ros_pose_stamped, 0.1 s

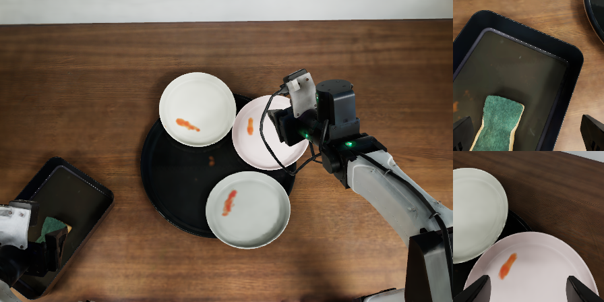R 422 -104 142, 68 39 -62, 47 -88 -4, 54. L 177 365 130, 66 -16 -73, -15 -99 8, 79. Camera 24 27 901, 37 -1 -93, -2 -100 1
right_pose: {position: {x: 0.4216, y: -0.1037, z: 0.1419}, orientation: {x: -0.876, y: -0.209, z: -0.417, w: 0.123}}
right_gripper: {position: 0.0542}
left_pose: {position: {x: 0.1773, y: 0.3649, z: 0.1296}, orientation: {x: 0.929, y: -0.057, z: 0.360, w: 0.063}}
left_gripper: {position: 0.0788}

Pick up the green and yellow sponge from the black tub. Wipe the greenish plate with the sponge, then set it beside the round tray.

right_pose: {position: {x: 0.4742, y: -0.0484, z: 0.1292}, orientation: {x: -0.876, y: -0.255, z: -0.359, w: 0.197}}
right_gripper: {position: 0.0544}
left_pose: {position: {x: 0.1587, y: 0.4046, z: 0.1111}, orientation: {x: 0.954, y: -0.134, z: 0.265, w: 0.034}}
left_gripper: {position: 0.0784}
